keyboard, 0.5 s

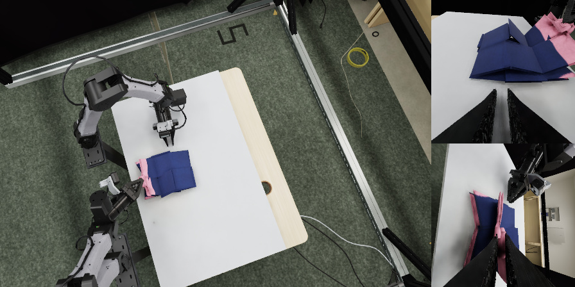R -282 1137 133, 50 47 73, 52 -83 18, 12. L -184 1195 297, 17 50 -85, -97 -6 -24, 20. Camera 1218, 0 97 24, 100 0 0

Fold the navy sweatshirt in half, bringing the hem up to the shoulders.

R> a2 f5 s2 z28 L> w1 x1
